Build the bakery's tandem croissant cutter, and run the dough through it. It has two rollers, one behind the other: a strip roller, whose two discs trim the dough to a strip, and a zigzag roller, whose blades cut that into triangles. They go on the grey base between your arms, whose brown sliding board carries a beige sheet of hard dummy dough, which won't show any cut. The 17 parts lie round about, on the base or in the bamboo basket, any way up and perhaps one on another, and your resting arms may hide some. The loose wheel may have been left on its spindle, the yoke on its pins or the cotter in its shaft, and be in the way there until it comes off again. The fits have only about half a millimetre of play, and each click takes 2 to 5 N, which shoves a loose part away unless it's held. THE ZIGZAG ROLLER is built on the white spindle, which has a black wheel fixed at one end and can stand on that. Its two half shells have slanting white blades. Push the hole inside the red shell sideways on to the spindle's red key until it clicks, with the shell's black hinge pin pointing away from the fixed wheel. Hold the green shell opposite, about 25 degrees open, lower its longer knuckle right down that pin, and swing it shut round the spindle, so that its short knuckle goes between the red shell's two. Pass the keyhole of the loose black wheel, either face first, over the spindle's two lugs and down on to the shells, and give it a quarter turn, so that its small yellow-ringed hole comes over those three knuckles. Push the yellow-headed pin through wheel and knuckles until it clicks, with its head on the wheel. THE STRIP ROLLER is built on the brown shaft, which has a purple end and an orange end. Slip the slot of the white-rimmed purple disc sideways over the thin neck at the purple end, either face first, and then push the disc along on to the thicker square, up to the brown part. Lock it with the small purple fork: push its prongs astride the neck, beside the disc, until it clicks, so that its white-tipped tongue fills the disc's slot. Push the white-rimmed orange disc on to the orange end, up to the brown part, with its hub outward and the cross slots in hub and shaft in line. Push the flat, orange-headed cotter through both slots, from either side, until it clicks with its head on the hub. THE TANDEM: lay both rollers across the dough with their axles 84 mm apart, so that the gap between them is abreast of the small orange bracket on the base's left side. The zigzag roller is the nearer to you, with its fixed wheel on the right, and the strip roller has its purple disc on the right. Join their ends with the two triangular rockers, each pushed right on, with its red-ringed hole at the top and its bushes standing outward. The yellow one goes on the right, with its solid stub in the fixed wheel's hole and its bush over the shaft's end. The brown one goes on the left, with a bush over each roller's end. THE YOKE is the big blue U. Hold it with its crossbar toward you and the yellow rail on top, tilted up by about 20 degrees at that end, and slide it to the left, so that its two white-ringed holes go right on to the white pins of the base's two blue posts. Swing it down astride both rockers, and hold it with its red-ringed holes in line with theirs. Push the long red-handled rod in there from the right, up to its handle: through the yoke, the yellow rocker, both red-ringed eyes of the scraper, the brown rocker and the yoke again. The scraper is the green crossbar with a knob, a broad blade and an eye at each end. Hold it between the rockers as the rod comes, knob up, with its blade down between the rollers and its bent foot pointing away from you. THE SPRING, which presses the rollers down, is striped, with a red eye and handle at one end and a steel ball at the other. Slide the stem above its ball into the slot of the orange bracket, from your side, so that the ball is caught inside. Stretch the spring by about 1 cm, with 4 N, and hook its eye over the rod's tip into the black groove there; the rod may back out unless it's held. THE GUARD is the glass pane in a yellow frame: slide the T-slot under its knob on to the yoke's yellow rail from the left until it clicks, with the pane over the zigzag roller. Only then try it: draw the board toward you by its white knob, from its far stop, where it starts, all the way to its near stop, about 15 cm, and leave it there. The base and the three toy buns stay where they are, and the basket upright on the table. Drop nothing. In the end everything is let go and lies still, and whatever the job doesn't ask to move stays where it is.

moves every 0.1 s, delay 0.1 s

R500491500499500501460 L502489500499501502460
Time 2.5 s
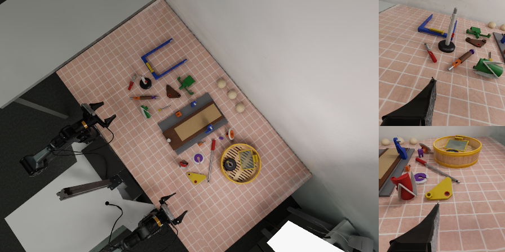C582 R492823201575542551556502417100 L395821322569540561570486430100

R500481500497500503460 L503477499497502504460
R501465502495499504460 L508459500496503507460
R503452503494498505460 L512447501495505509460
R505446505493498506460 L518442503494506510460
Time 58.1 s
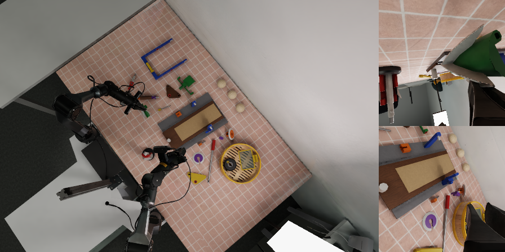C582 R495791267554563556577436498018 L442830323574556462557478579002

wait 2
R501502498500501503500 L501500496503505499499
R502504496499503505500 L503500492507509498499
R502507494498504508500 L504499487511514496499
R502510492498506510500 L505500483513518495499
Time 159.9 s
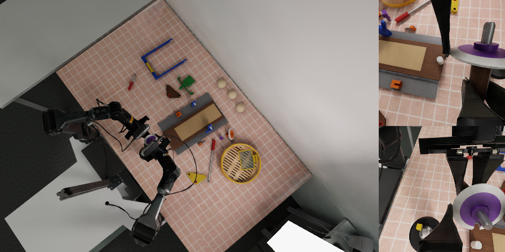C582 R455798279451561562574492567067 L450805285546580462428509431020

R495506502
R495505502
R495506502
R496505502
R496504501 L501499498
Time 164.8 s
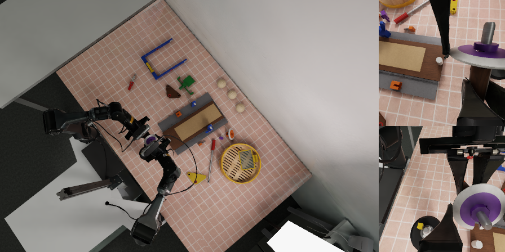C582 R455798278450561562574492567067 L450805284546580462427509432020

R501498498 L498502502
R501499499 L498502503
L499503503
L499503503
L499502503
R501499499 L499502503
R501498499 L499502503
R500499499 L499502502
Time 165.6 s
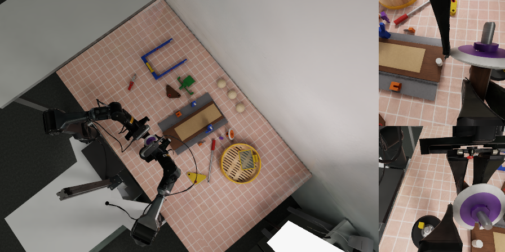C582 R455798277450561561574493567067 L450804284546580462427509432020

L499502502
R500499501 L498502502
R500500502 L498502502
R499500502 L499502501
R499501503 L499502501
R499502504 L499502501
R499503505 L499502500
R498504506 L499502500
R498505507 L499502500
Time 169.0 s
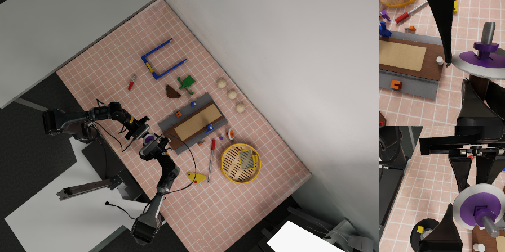C582 R454799279450561561574493567068 L450805285546580462428509432020

R500499499500500500514
R503499499
R504499499
R503499499
R504497497
R505495495
R509491491
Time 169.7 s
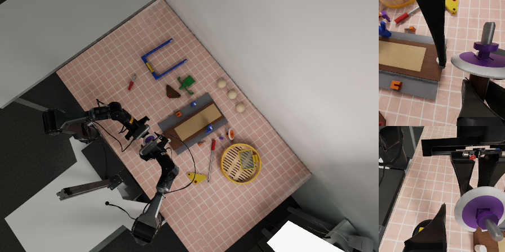C582 R453799279449561561573493568084 L450805284546580462427509432020

R511487487
R512482482
R513479479
R509484484
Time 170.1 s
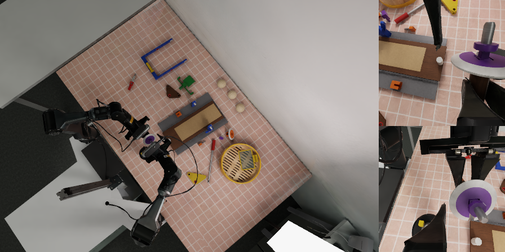C582 R457796276450561562574493567084 L450805284546580462427509432020

R504490490
R501495494
R501496496
R501496496
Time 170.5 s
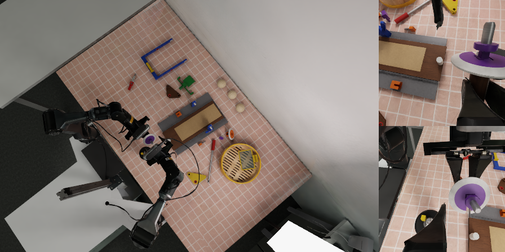C582 R458794274450561562574493567084 L450805284546580462427509432020

R500496496
R500497497
R500498498
hold
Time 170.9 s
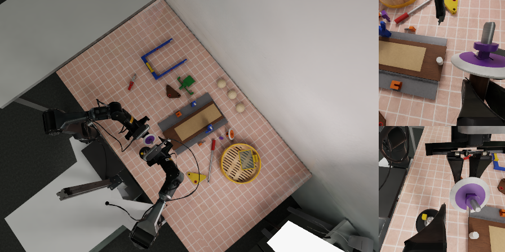C582 R459793273450561561574493567084 L450805284546580462427509432020

hold
hold
hold
R511501493498499498460
R522502485496499496460
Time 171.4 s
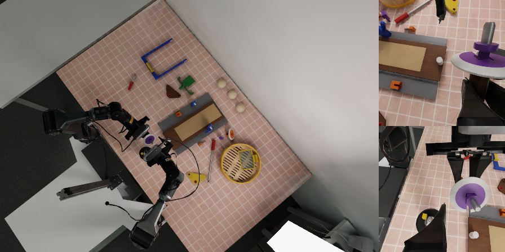C582 R459793273450561561573493567076 L450805284546580462427509432020

R533505482495501495461
R538508483494503495480
R541509486493504496493
R528508491495502497500
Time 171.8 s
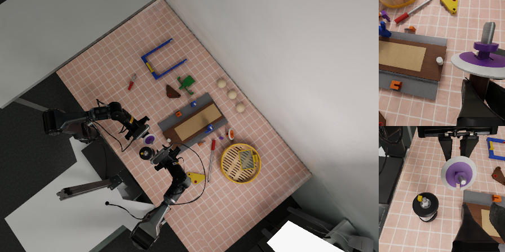C582 R470793267455567559575492566031 L450805284546580462427509432020

R529512494494505498500
R533514495493508498500
R541516495492510497500
R531513497494508498500
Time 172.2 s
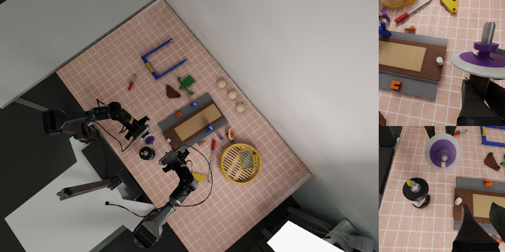C582 R481795265462572558579493561030 L450805284546580462427509432020

R531514498494509499500
R535515499494511499500
R543516500493514498500
R532513501495510498500
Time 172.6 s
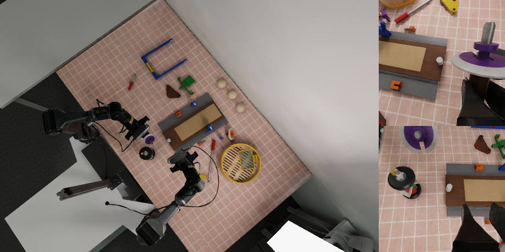C582 R491799263469577556585496553030 L450805284546580462427509432020

R533514502496511498500
R537516503496513497500
R543517503495516497500
R546519504495518497500
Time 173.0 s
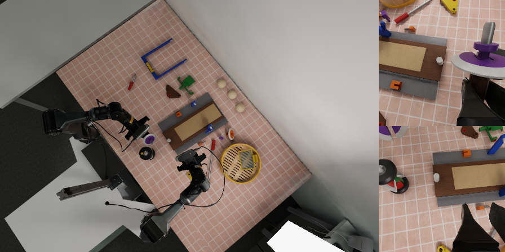C582 R502802263477580555590497543030 L450805284546580462427509432020

R547520505495518497500
R544519505496517497500
R543520505496517498500
R544521506496518498500
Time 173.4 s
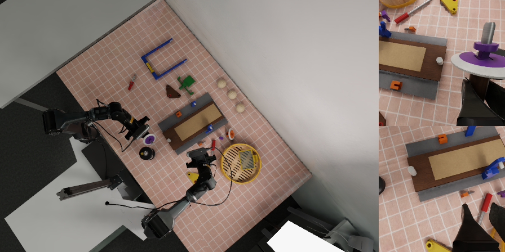C582 R515808264489584553597497526030 L450805284546580462427509432020

R541520507497517498500
R540521509498518498500
R541523510498519498500
R537521510498517498500
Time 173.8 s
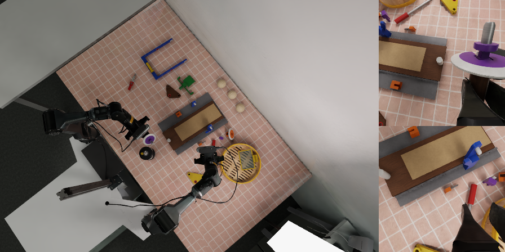C582 R527814266499586551600496507030 L450805284546580462427509432020

R535524512499518499500
R533527516500518499500
R529525516500516499500
R523526518500515500500
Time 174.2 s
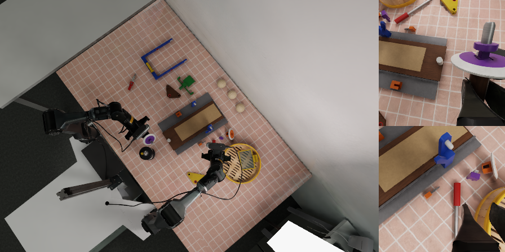C582 R538822269509588548599497487030 L450805284546580462427509432020

R517524519500513501500
R513523519501512501500
R511520517501510500500
R509515513501507499500
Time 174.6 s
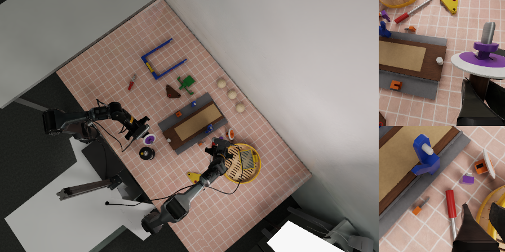C582 R543829273514588545596499473030 L450805284546580462427509432020

R506512512501506499500
R505510511501504499500
R504510511501504499500
R503510511501503499500
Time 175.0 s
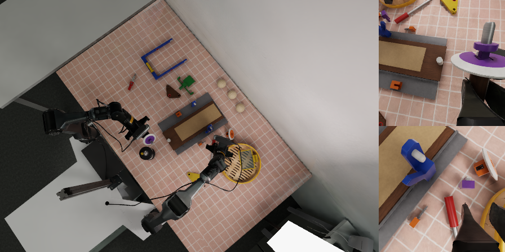C582 R545833276516588544594500466030 L450805284546580462427509432020

R503510510501503499500
R503509510501503499500
R503508509
R503505508
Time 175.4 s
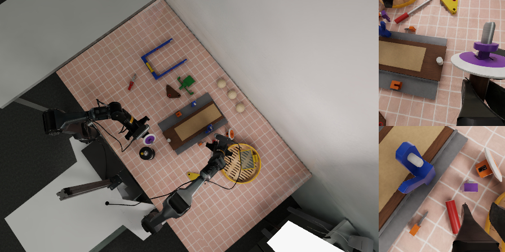C582 R545836277516589543593501463030 L450805284546580462427509432020

R503503506
R502502505
R502502505
R502503505
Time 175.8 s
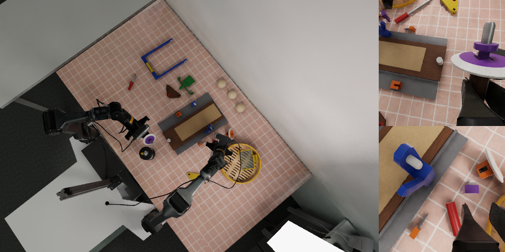C582 R545836278516589543593501462030 L450805284546580462427509432020

R502502504
R501502502
hold
hold
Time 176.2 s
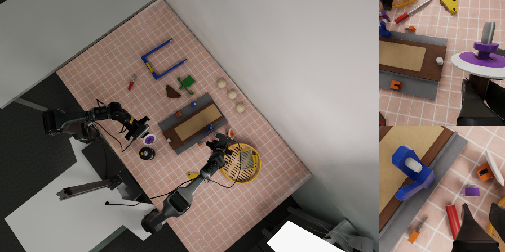C582 R545837279518588544593500462030 L450805284546580462427509432020

hold
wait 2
R501508503501500501500
R501514506502501501500
R502515507
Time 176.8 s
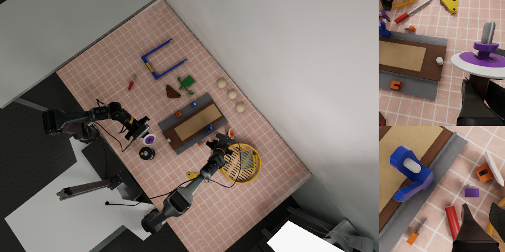C582 R546838279518588544592500462030 L450805284546580462427509432020

R501513508
R500511507
R501508507
R501506507
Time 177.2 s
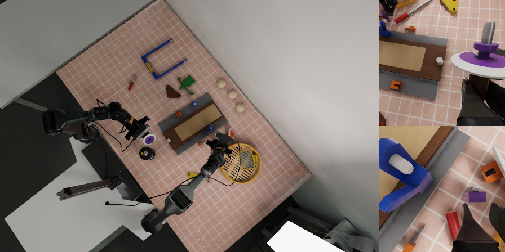C582 R546843281518588544592501461030 L450805284546580462427509432020

R501504506
R501504506
R501505506
R501504506
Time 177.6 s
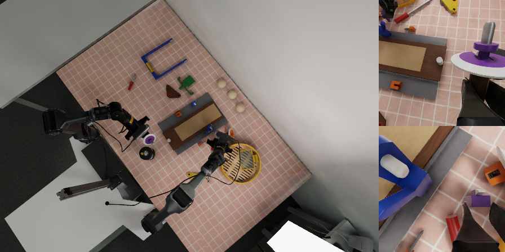C582 R547845282518588544592501461030 L450805284546580462427509432020

R500501505
R500499503
R500498502
R500498502
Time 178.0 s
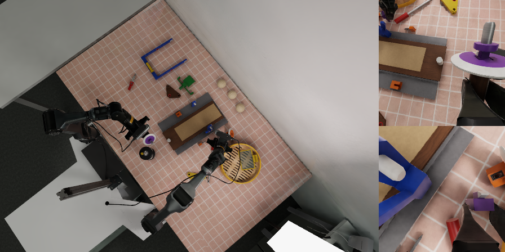C582 R547847283518588544592501461030 L450805284546580462427509432020

R499498502
R500498502
hold
hold
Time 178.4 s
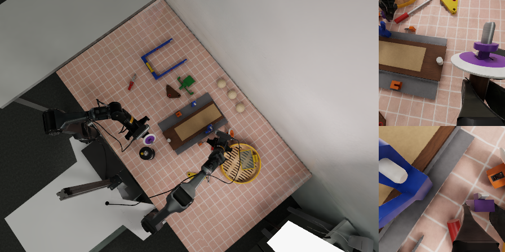C582 R547846284518588545592501461030 L450805284546580462427509432020

R500500500500499500470
R499501500500499500470
R499501500500500500480
R499501500500500500480
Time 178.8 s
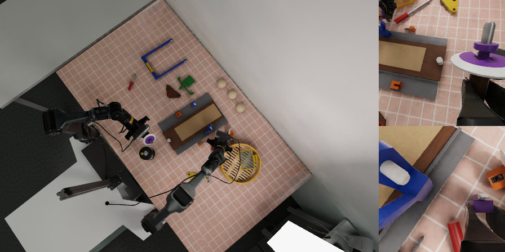C582 R547846284518587545592501462021 L450805284546580462427509432020

R500501499500500500480
R500495499
R499489499
R499480499
R499470499
R500474499
R500483499
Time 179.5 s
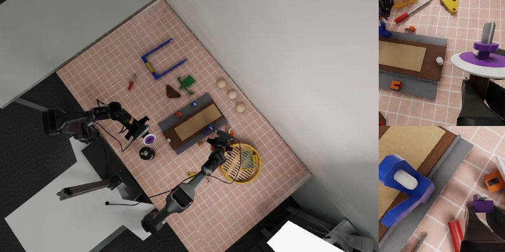C582 R547841284517587546592502462021 L450805284546580462427509432020

R499492498
R499496497
R499496497
R499496498
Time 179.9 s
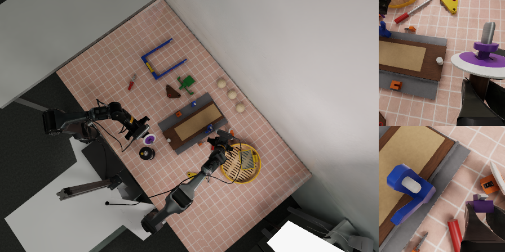C582 R547839285517587546592502462021 L450805284546580462427509432020

R499496498
R500496499
R500497500
hold
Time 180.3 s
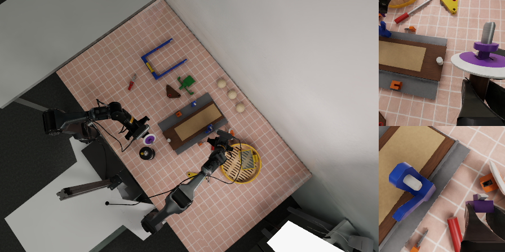C582 R547838284517587546593501462021 L450805284546580462427509432020

hold
hold
R491496493501500502490 L502499510504497498490
R483491486503499505490 L504498520508493496490
R474487480505499507490 L505496529511490493490
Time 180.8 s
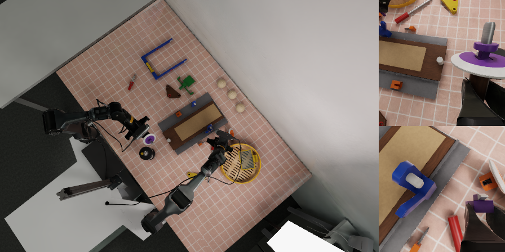C582 R545837283516587546593502462021 L450805285547581464428511431020

R472485477507500508490 L505494534513488492490
R474485477507501507490 L504494533512488492490
R474484478508503506490 L504492533512488491490
R473482479508505506490 L503490534512488490490
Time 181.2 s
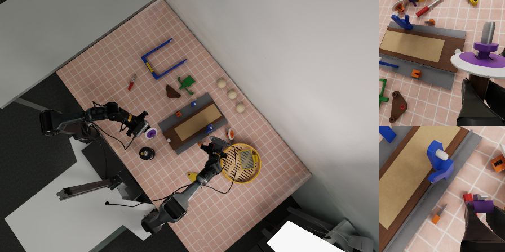C582 R535831275508586551592513464021 L452804293556580479436525427020

R474482480508506507490 L503488533511488490490
R472482483509507508490 L502486533511489490490
R471481484509507508490 L502484532512489489490
R470482486509508508490 L501484531512490489490
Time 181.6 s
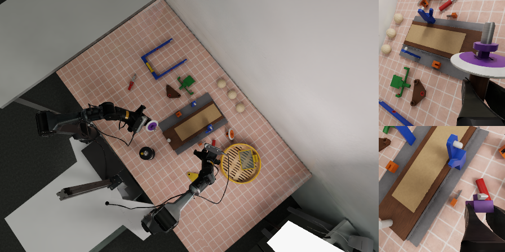C582 R525824269504582557589523460021 L453801303564576495447539425020

R469481489509508509490 L500481531512490488490
R468481492510509511490 L500479530512491487490
R469482494509509511490 L500479528511491487490
R463480497510509514490 L499474528513492484490
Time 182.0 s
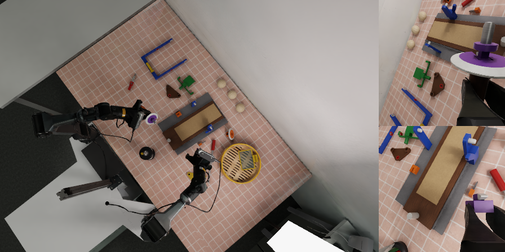C582 R514816265502576565583535457021 L453796311572568510459554426020

R457477499511509517490 L498469529514492481490
R452474503511508520490 L496463526515493479490
R450473504511507521490 L496459522516495477490
R449473505510505523490 L494458514516498477490
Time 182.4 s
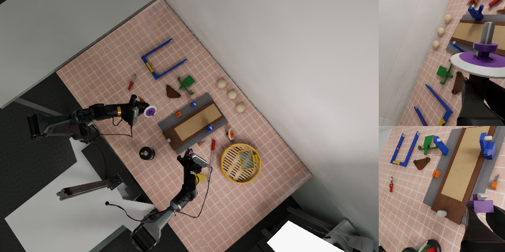C582 R501807264497567574571553454021 L452788319582552524476569432020

R448473505509504524490 L493458508516500477490
R452475505507502523490 L492461499514503478490
R455477504506501522490 L492464494512505480490
R464483503505501518490 L493470492510505483490
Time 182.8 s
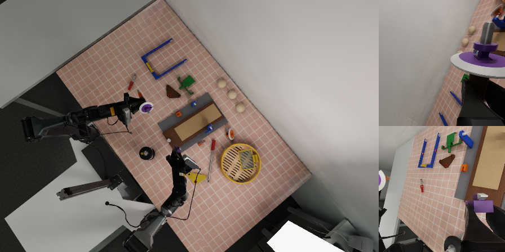C582 R485797266486557581555572458021 L451778321591529530492583444020

R465483502504500518490 L491474487509508484490
R464482502503499518490 L490475481509510484490
R466483501503498517490 L490478480508511486490
R465482500502498518490 L489481473507513487490
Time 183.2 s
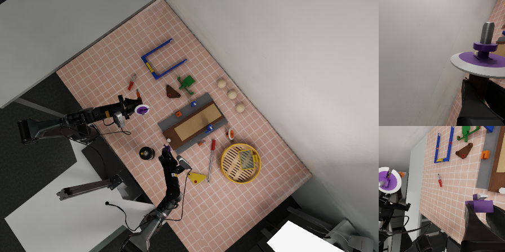C582 R474790267477550583542583462021 L448771317596511525502589454020

R464481499502497519490 L488483468506514488490
R467483499502497517490 L488486470506513490490
R466482498501496517490 L487489466506515491490
R464481496501496518490 L485493462505517491490
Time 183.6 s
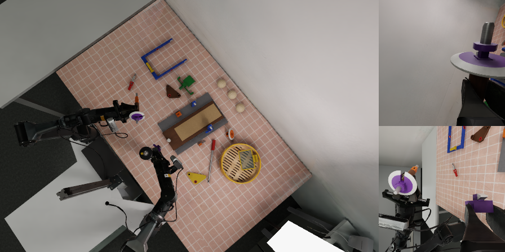C582 R464783267467543584528590466021 L445767309599499512506591459020

R467483496500496517490 L485496464504516492490
R467481495500495517490 L483499462504517494490
R466480494499494518490 L481501460504518495490
R469481494499495516490 L482503463503517496490
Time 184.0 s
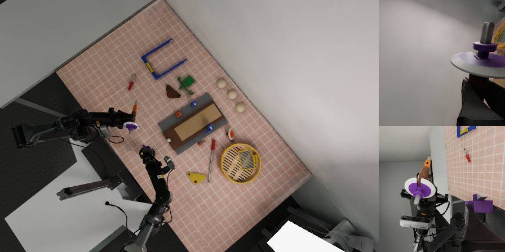C582 R453777265456536583514593467021 L441766297600492495506593463020

R471481493499495515490 L482505464503516498490
R475482494499495513490 L483507468502514499490
R478483494499495512490 L484507471501513499490
R481486495499496510490 L486507476501511499490
